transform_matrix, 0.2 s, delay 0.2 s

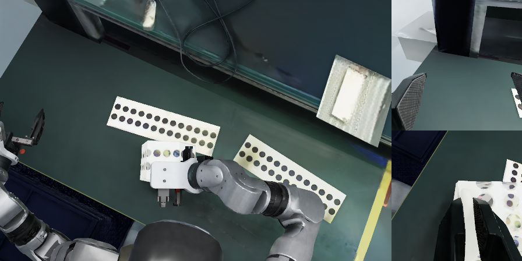R 178 88 141, -7 71 -70, 97 22 12, 9. L 238 392 182, 96 5 -26, 6 -100 1, 82. Camera 101 -6 959, 22 5 -97, 24 -97 0
right matrix: -0.239 0.968 -0.074 0.178 0.665 0.219 0.714 0.088 0.707 0.122 -0.696 0.141; gripper: 0.009
left matrix: 0.257 0.057 0.965 0.238 0.027 -0.998 0.052 0.392 0.966 0.012 -0.258 0.182; gripper: 0.082

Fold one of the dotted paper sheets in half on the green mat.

right matrix: -0.249 0.967 -0.060 0.176 0.668 0.216 0.712 0.106 0.701 0.138 -0.700 0.122; gripper: 0.000
left matrix: 0.255 0.056 0.965 0.238 0.026 -0.998 0.051 0.392 0.967 0.012 -0.256 0.182
